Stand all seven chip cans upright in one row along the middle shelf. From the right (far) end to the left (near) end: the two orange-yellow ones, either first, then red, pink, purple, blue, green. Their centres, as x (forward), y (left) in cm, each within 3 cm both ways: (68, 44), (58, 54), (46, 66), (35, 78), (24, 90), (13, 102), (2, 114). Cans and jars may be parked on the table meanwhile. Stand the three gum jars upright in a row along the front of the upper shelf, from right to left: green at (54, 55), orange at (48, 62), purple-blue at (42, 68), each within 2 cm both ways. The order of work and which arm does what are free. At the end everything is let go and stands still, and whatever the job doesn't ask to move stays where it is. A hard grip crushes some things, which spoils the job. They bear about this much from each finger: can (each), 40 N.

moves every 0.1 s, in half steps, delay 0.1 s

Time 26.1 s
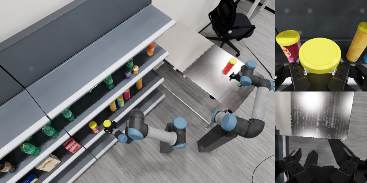C562 R712882471501600501576499435085 L417967399439550562572500570064

L389506388
L389506388
L382506398
L377510410
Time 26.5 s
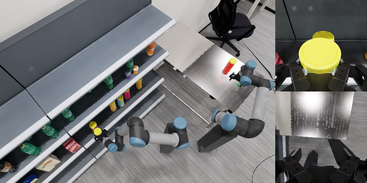C562 R712882471501600501576499435085 L396966379439550562571500570064

L372516459
L370518502
L382520554
L393522576
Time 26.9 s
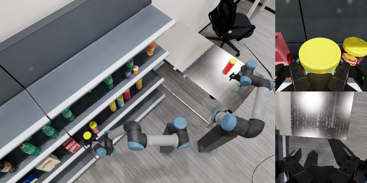C562 R712882471501600501576499435085 L372967377439550562571500570064

L409526590
L416528586
L447544561
L469556536
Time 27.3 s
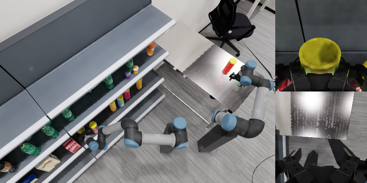C562 R712882471501600501576499435085 L357970392439549562572500570064

L493552512
L498536507
L502524501
L501522502
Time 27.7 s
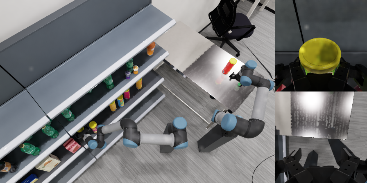C562 R712882471501600501576499435085 L356976393439550562571500570064

L502518501
L502514501
L502512501
L502512501
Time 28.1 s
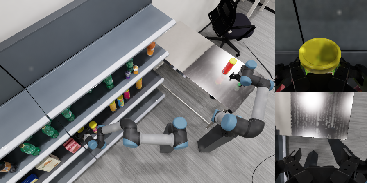C562 R712882471501600501576499435085 L356977393439550562571500570064

L502512501
L502508501
L501504502
hold
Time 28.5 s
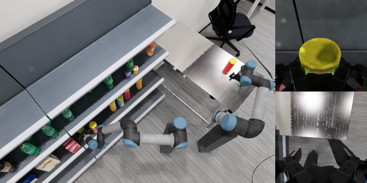C562 R712882471501600501576499435085 L356978393439550562572500570064

hold
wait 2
L500502500500498500521
L500502500500498500521
L500500500500500500521
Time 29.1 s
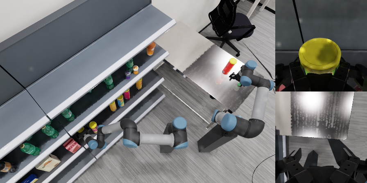C562 R712882471501600501576499435085 L356978393439550562571500570070

L500500500500500500515
L526492474
L550486448
L583470425498502501500
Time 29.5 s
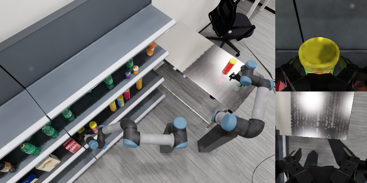C562 R712882471501600501576499435085 L362978388439550562571499570085

L595462419498504501500
L618454441500512500500
L631452469501520502500
L638454523501530502500
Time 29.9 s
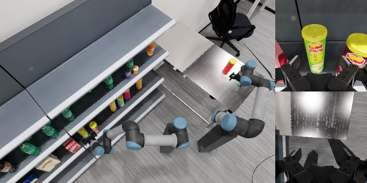C562 R712882471501600501576499435085 L384972380446551567577499564085

L632456556499536502500
L625462589501540502500
L622464599501542502500
L613472613501544502500
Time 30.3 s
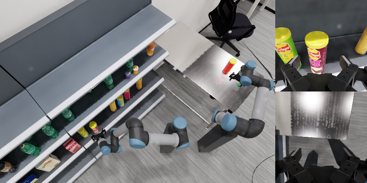C562 R712882471501600501576499435085 L405968393461550577589499546085

L605476622501544502500
L584492636501546502500
L568502643501544502500
L543518652501544502500
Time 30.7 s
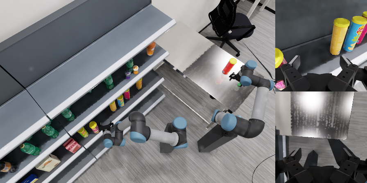C562 R712882471501600501576499435085 L421968416484550585598499519085

L531526653501542502500
L519528638501538502500
L515526618500534500500
L507514567500520500500
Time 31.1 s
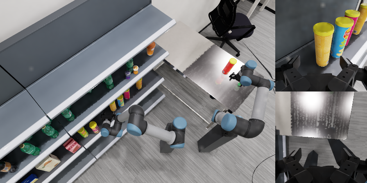C562 R712882471501600501576499435085 L426973443507550586600499493085

L502506529500508500500
L500498500
hold
hold
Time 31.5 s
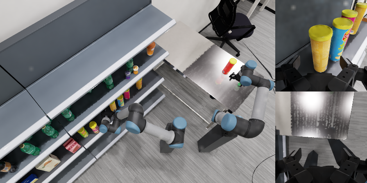C562 R712882471501600501576499435085 L426973445508550586600500491085

hold
L502506529
L505512555
L509520583
L509522589
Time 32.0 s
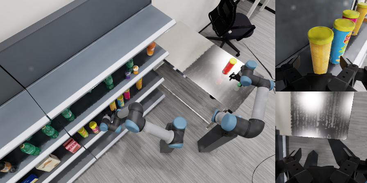C562 R712882471501600501576499435085 L427975453508550586600500491085

L508520587
L506518579
L504514557
L502510543
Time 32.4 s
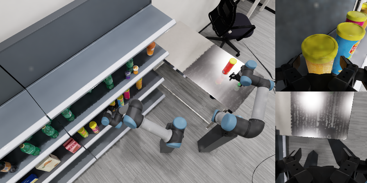C562 R712882471501600501576499435085 L429979467508550586600499491085

L502502520501500502460
L499498511501500502460
L498496501500500500460
L498494501500500500460
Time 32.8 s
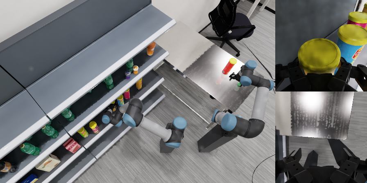C562 R712882471501600501576499435085 L429979470508550586600500491064

L500488500500500500460
L498480501500500500460
L498464501500500500460
L496454501
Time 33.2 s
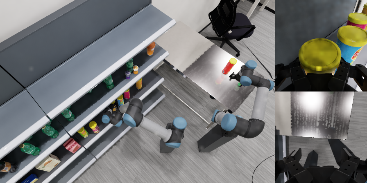C562 R712882471501600501576499435085 L429977470508550586600499491064

L498462501
L496478501
L498490501
L498490501
